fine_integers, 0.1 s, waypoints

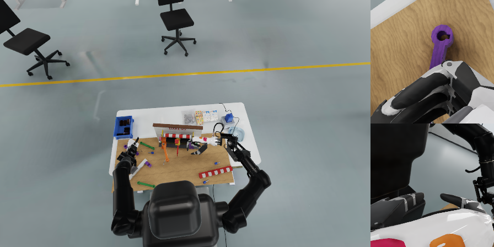R 332 -56 393, -70 68 -23, 63 73 25, 23, tips -25 121 188, -26 166 195, -32 130 140, -50 131 137, -69 135 136. L 481 392 30, -15 39 -91, 91 -30 -28, 31, tips 25 121 190, 26 172 195, 33 132 138, 50 134 137, 68 137 134. Camera 8 -25 1314, 49 -1 -87, -2 -100 0
33212,-5586,39311,-4760,-18044,-7278,2289,-2459,12142,18848,-2607,16616,19492,-3247,12977,13999,-5002,13080,13738,-6928,13545,13598,48092,39165,2975,-22437,-15438,-1386,3136,2513,12099,19030,2625,17238,19534,3284,13215,13849,4983,13400,13689,6828,13673,13448

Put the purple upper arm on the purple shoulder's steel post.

33174,-5543,39263,-4794,-18070,-7310,2772,-2457,12172,18839,-2597,16547,19466,-3246,12977,13999,-5002,13080,13738,-6928,13545,13598,47918,39137,2632,-22399,-15474,-1300,2395,2501,12259,18989,2607,17074,19486,3284,13215,13849,4983,13401,13688,6828,13673,13448
